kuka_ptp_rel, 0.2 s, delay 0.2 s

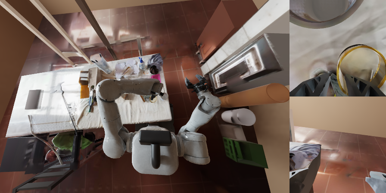R joints -94 -78 123 -128 0 50 48, 459 -310 219, 93 24 -29, 26 -97 1, 79. L joints 153 82 -138 -100 -63 38 -37, 347 -9 63, 0 0 -100, -93 37 0, 18. Camera 147 9 870, 22 10 -97, 3 -100 -9

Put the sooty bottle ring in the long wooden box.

L: PTP_REL {A1 1.10, A2 0.82, A3 1.17, A4 0.63, A5 -0.40, A6 -0.69, A7 1.47}
L: GRIP(16.7)
